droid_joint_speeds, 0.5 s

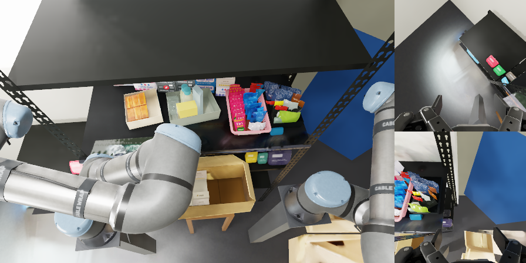R joints -118 -52 -127 -64 103 -26, 263 -624 317, 49 -1 -87, 1 -100 2, 87. L joints -16 -43 -124 -83 95 25, 179 617 327, 2 35 -94, 77 -60 -21, 88. Camera -185 24 967, 50 -3 -86, -10 -100 -2

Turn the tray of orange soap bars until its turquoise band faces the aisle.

[0.00, 0.00, 0.00, 0.00, 0.00, 0.00, 0.00, -1.19, 0.33, -0.39, -0.08, 0.32, -1.33, 0.01]
